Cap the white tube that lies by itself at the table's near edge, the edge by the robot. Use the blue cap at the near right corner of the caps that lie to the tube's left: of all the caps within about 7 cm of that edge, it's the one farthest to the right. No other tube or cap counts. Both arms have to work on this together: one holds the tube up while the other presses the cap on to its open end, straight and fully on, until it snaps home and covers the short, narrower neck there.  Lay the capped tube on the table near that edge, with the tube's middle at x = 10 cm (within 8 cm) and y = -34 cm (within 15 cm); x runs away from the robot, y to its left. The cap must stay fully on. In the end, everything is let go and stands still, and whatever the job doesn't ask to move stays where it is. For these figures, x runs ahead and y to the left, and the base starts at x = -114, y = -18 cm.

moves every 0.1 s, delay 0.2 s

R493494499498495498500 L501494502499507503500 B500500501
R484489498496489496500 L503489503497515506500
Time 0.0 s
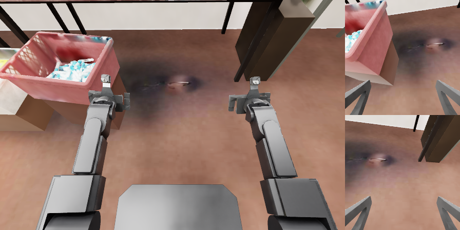C561 R573630346508554584599487500099e581604229 L437628347489554583599515504100e432604230

R482480500498486494500 L498482504498517509495
R484478502498486494500 L494477507499517510495
R482478502498486495493 L500477508499518509494
R481478502498486495493 L500479507498518509500
R481479501497486495494 L498480506498518509500
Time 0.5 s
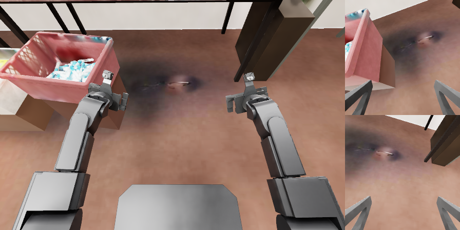C561 R566624345496561579596479521096e586602231 L440622348508558581593525474093e421600233

R481479501497486495500 L497480507499517509500
R482479501498486495500 L498481506498517509494
R481480500498486495500 L499482506497517509494
R482481500497486495494 L497483507498517510494
R481480500497486495494 L495485507498517510500
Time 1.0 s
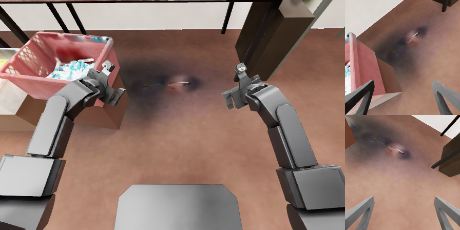C561 R557616344485568572586473544091e593598239 L443613350526563574576534444085e407590241

R482480501498486494495 L494487505496516509500
R481481500497486495500 L494486506496516509500
R482482499497486495500 L494485507497516509494
R483481500497486495500 L494486507497515509494
R483482499496486495494 L495487507497516509494
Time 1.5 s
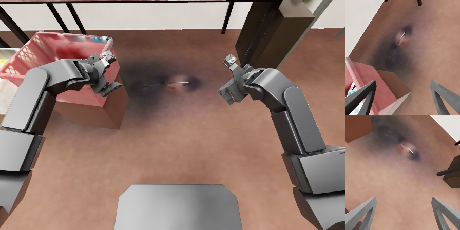C561 R548607343475575561570470565083e597594249 L445604351539570560548541422080e398579253

R482482501497487495494 L496487507497516509500
R483484500497487494495 L494487508497515510495
R483485499496486494500 L493488508497515510500
R485486500495487494500e511476530 L493489509497515510494
R486488501495488495500e513471531 L493488509497515510500
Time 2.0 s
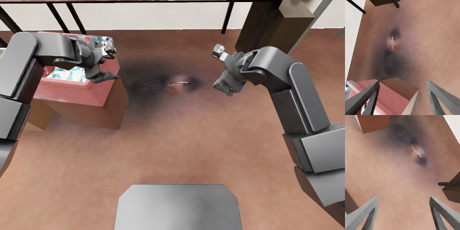C561 R538597342469581549548469582076e598587262 L448597353546577543514542410070e395565267

R489489500496487493494 L495488509497515509494
R487490499495487493494 L497488509497515509500e498452528
R483489499494487494495e505468532 L499489508497515510494e499446529
R482487501495487495500e506462533 L492489508498515513500
R489488501496487492500 L492489508497515511494
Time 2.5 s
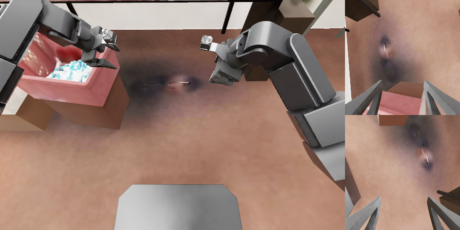C561 R530589340467588535525473593069e601574276 L451590357547585525479538410061e396547281

R490489501495488493500 L494490508497515511500
R485490500494488494494e496464528 L498490509497516511494
R480487500495487495494e494459530 L502489509498516510500e525447524
R485486501496487493495 L507490509498517511494
R485489501495488494500 L504489509497517511500
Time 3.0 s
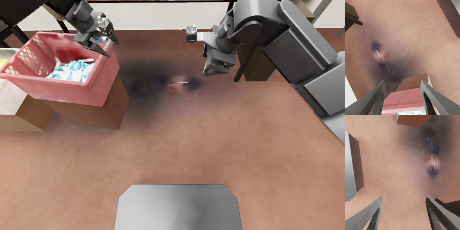C561 R522581340470593521499478598062e599557290 L450583360539591508449530419051e402522293

R481490500494487494500e484457526 L502490511498516511494
R481487500495487493500e482452526 L502489511499516511500
R485485503496488493494 L502488511499516511494
R482488500495488494494 L503486512499516510500
R481490500495488494494e472458518 L503486513499517510494
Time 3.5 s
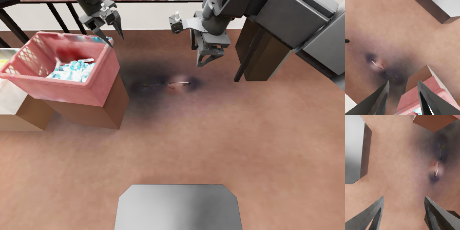C561 R515573339477597507475487596058e593536302 L454578362527596492422517439041e417505301

R483487501495487493500e470454517 L502486512499517510500
R485484504496488493500 L502486512500516510494
R483487503496489493500 L503485513500516510500
R489495502497495496500e476475506 L501489510501508507500
R497499505 L499495508502501504500
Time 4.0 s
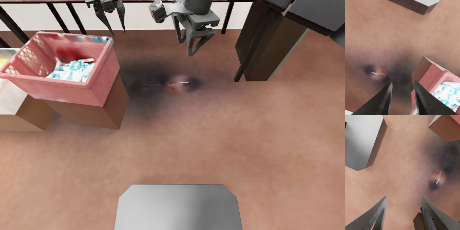C561 R506566337486599494451498587052e581519309 L457571365509598481405503468031e430498305

R503503503 L496498504
R503504502 L496499504
R502503501 L498499503
R502503501 L498499503
R502503501 L499498503
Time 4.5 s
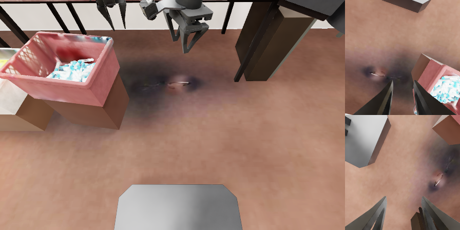C561 R504564337488599494450499587052e576513310 L457570367507598482405501469031e433496306

R502503501 L500499502
R502503501
R502503502
R502502501
hold
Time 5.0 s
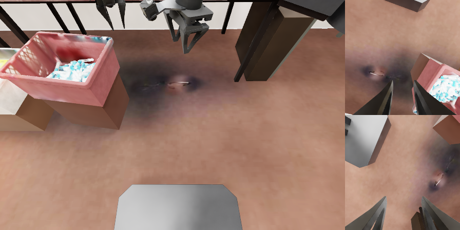C561 R505565338488599494451499587052e576513310 L456570367506598482405500469031e434496306

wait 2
R501502500
hold
B505499502
B510499503
B515498504
B519498504
B520497504
B520496504
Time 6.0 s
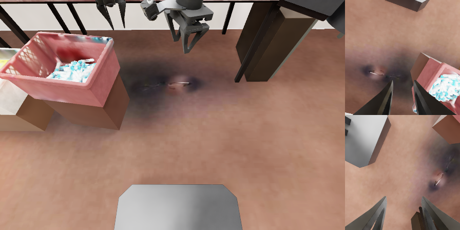C561 R508568340488599494452499588052e579517312 L460573370506598483405500470031e437499309

B520496504
B520496504
B520496504
B520496504
B520496504
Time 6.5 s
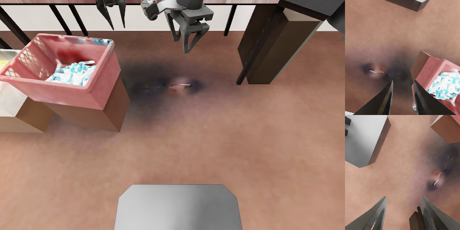C561 R506568341488599494452499588052e577517312 L457573370506598483405500470031e435499309

B520496504
B520496504
B520496504
B520496504
B520496504
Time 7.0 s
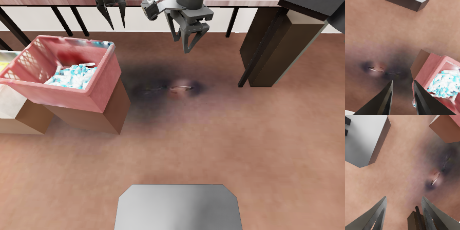C559 R506564344488599494452499588052e577513315 L458570373506598483405500470031e435496312

B520496504
B520497504
B520497504
B520497504
B520496504
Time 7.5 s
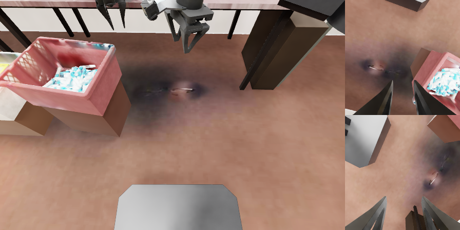C560 R505565342488599494453499588052e576514313 L456571372506598483405500470031e433497311

B520496504
B520496504
B520496504
B520496504
B520496504
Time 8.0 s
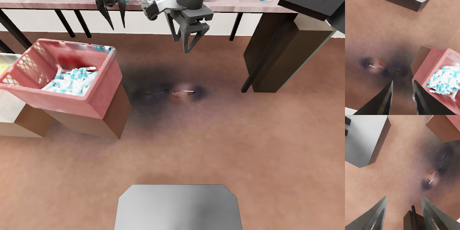C560 R507567343488599494452499588052e578515314 L458572372506598483405500470031e435498311

B520496504
B520496504
B520496504
B519496504
B519496504
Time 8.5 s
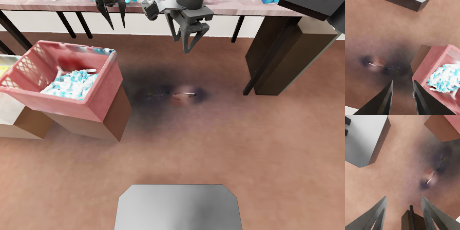C561 R507568342488599494452499588052e578517313 L459573372506598483405500470031e436499311

B519496504
B520496504
B520496504
B520496504
B520496504
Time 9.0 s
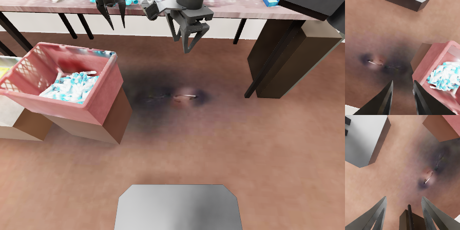C561 R508570343488599494452499588052e579519315 L459575373506598483405500470031e436501312

B520496505
B520496504
B520496504
B520496504
B520496504
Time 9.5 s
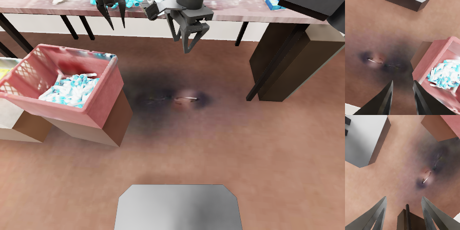C561 R508569342488599494452499588052e579517314 L460574372506598483405500469031e437500311

B520496504
B520496504
B520496504
B520497504
B520497504
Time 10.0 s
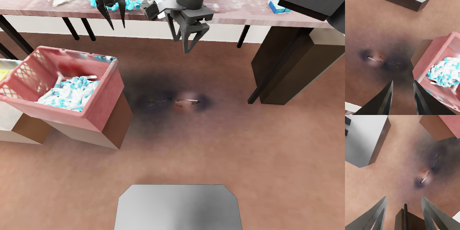C560 R510565342488599494452499588052e581513313 L461570371506598483405500469031e438496310

B520497505
B519496505
B519496504
B519496504
B520496504
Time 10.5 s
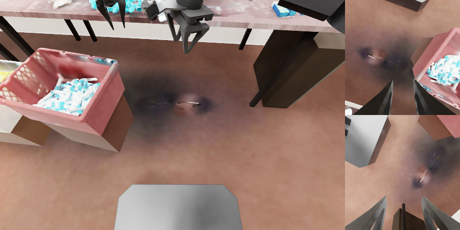C561 R505568340488599494453499588052e576517311 L457573370506598483405500470031e434499309

B520496504
B520496504
B520496504
B520496504
B520496504
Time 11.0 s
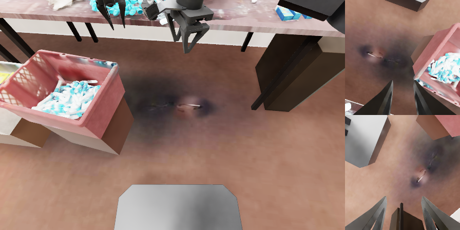C561 R506568342488599494452499588052e578516314 L458573372506598483405500469031e435499311

B520496504
B520496504
B520496504
B520496504
B520496504
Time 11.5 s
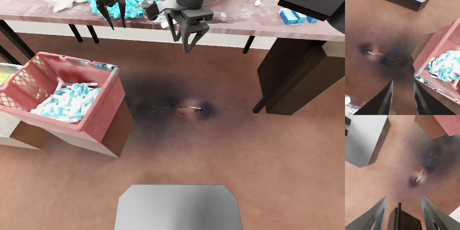C561 R509568337488599494451499587052e580516309 L460573366506598483405500468031e438499305

B520496504
B520496504
B519496504
B519496504
B519496504
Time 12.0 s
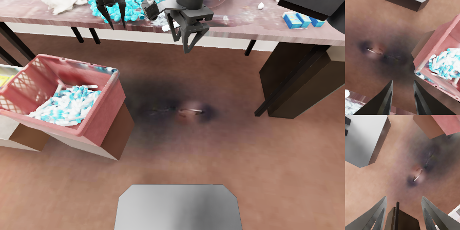C561 R503569342488599494452499587052e575517314 L455574372506598483405500469031e432500310

B520497504
B520497504
B520497504
B520497504
B520497504
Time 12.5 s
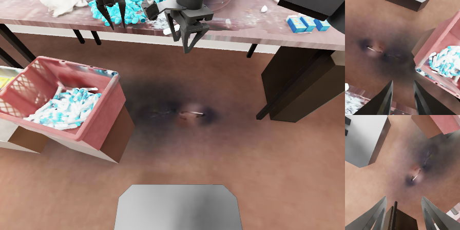C560 R505565340488599494451499587052e576514311 L456570369506598483405500469031e433496308

B520497504
B520497504
B520497504
B520497505
B520497504
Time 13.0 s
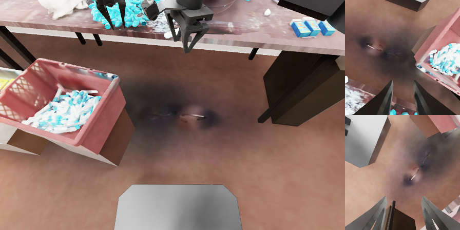C560 R504568343488599494452499588052e575516314 L456573373506598483405500470031e433499312

B520497504
B520498504
B520498504
B520498504
B520498504
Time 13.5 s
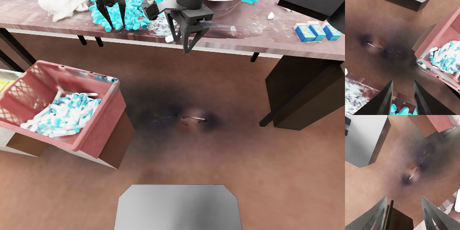C560 R506568343488599494452499588052e577516314 L457573373506598483405500470031e434499312

B520498505
B520499504
B520499504
B520499504
B520499504
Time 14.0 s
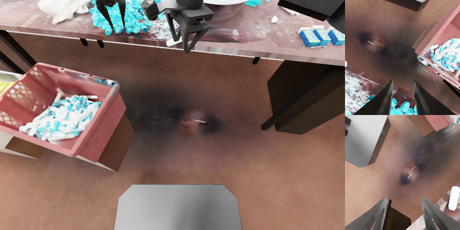C561 R505570339488599494452499588052e576519311 L456575369506598483405500469031e433501308

B520499504
B520499504
B520499505
B520499504
B520499504
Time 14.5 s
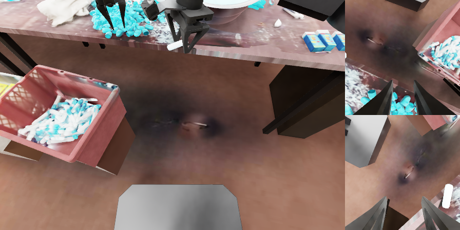C560 R504567342488599494451499587052e575516314 L455573371506598483405500468031e433498310

B520499504
B520499504
B521499505
B521499504
B521499504
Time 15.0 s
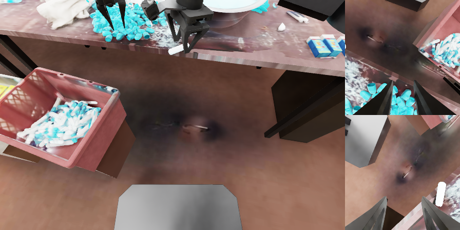C561 R506569341488599494452499588052e577517313 L458574370506598483405500469031e435500309

B520499504
B520499504
B520499504
B520499504
B520499504
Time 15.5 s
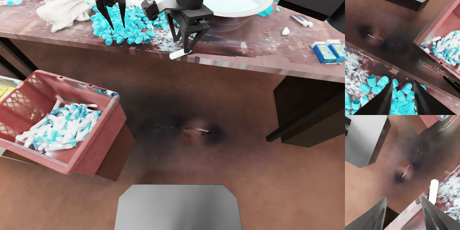C561 R508568343488599494452499588052e579517314 L459573372506598483405500470031e436499311

B520499504
B520499504
B520499504
B521499504
B521499505
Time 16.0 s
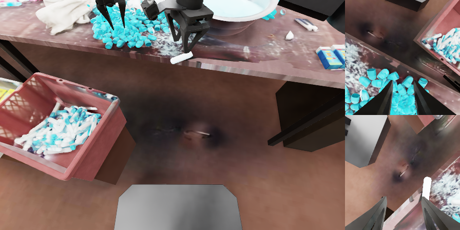C560 R508564344488599494452499588052e579513316 L460569373506598483405500469031e437495312

B521499505
B521499504
B520499504
B520499504
B520499504
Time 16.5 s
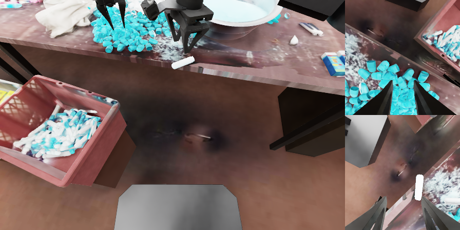C560 R506566342488599494453499588052e577515313 L458571372506598483404500470031e434497311

B515500503
B510500502
B506501501
hold
hold
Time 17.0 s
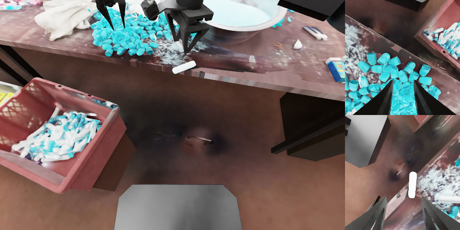C560 R503562339488599494452499588052e574511310 L454567369506598483405500470031e431493308

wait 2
R504513507
R508525513
R507525512
R505522512499503501500e495501501
R504518514e494496502
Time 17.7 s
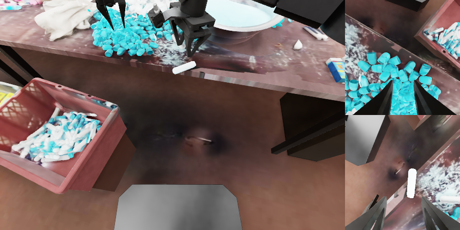C560 R506570342489599493452501588052e574514310 L454567369506598483405500470031e431493308

R509517515501501497500
R502509509
R498510505
R499510506e495498501
R499510506500501501500e495497501
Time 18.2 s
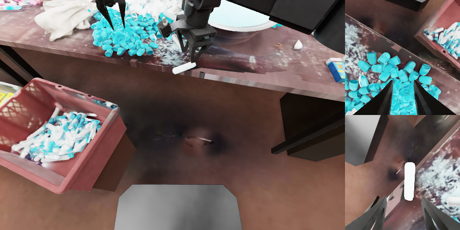C560 R509578347489599494453500588052e572516311 L454567369506598483405500470031e431493308

R503507507
R500502507
R498503506
R497504504
R497507503
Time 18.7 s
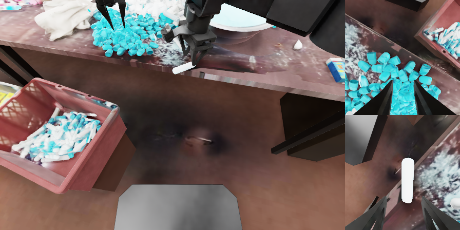C560 R511582350489599494454500589052e571518311 L454567369506598483405500470031e431493308

R497506503500501501500
R495502501e497497501
R496499500e497494501
R500498502502499498500
R499494504
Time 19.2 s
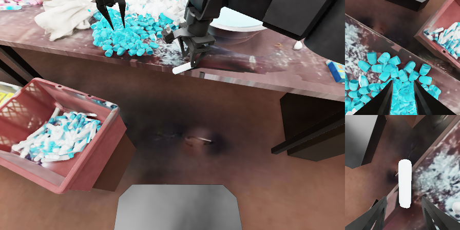C560 R511585350487599492456501590052e571519311 L454567369506598483405500470031e431493308

R498494503
R498494503
R498494502
R498494502
R498495502
R498495502
R498495502
R498495502
R498495502
R495499501
R493504499
R491506497
R492508496
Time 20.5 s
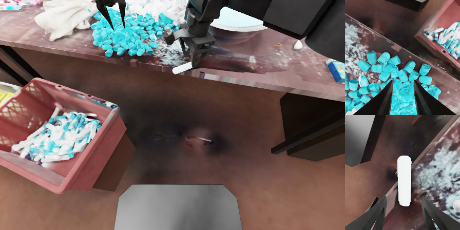C560 R511585351489599495456500590052e570519311 L454567369506598483405500470031e431493308

R494510496
R496511496e496502501
R496510497e496501501
R500509499
R497505499
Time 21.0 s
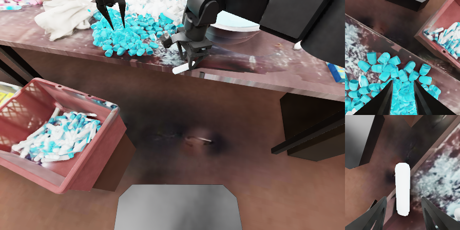C560 R510589350487599494456500590052e569520311 L454567369506598483405500470031e431493308

R496505498
R496505498
R496504498e496500501
R496503498
R499503499
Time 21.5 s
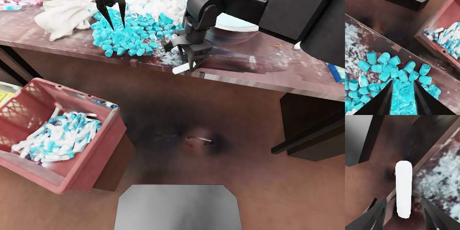C560 R509590350487599494455499589052e569521311 L454567369506598483405500470031e431493308

hold
hold
R499500500500499500460
R499500500500499500460
R498500500500500500462
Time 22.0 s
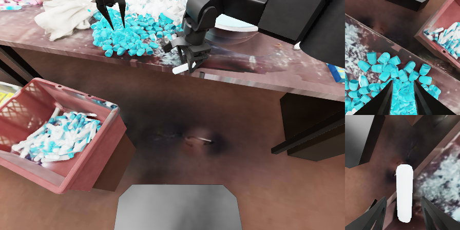C560 R509591350487599494455500589038e569521311 L454567369506598483405500470031e431493308

R498500500500500500481
R497500500500499500481
R497500500500500500481
R498485500499501503490 L505504500
R499470500497502505490 L511507500
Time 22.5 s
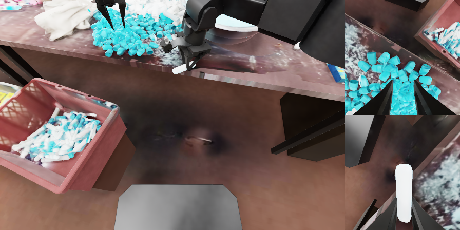C560 R509591350488599494454500589020e569519311 L454567369506598483405500470031e432493308

R502459504498502506490 L516510499
R509461498498504509490 L521514499
R511467487495506512490 L523518498
R512481486495503508490 L519515498
R510480484496503508490 L519513498
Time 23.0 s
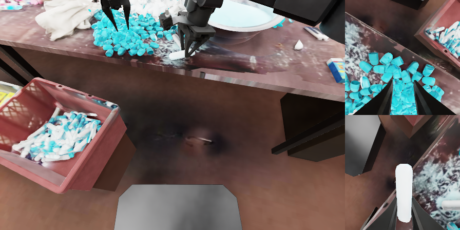C560 R508574347471595488460500592020e575512310 L458570369504599484405499470031e434495309

R504473478494504513490 L521513499
R508478482496502509490 L519513498
R509478484496504510490 L519515497
R505472479494504514490 L520515498
R507476481496502511490 L519512498499500498500
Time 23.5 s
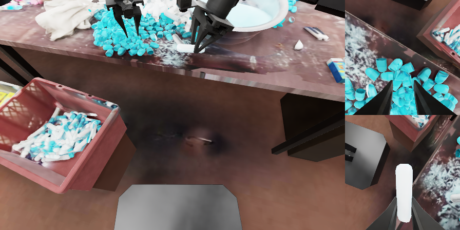C560 R511565340456588483468502595019e589509305 L464575369504599484405499470031e439498311

R508476485496504510490 L519513497
R503474482495504512490 L518512499
R506476483497503510490 L519513498
R505484489498501506490 L515510497
R502486490498501506490 L512509497
